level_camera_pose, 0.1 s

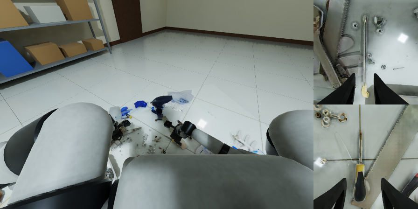R 129 669 341, -18 96 24, 55 -10 83, 45. L -266 662 322, 3 100 4, 68 1 -74, 24. Base. Camera 759, 0 71 70, 100 0 0
R532667335482596524555490583045 L433665330503600504568501426024 B500500500

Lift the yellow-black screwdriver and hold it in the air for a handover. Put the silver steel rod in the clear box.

L433666330503600504568501427023
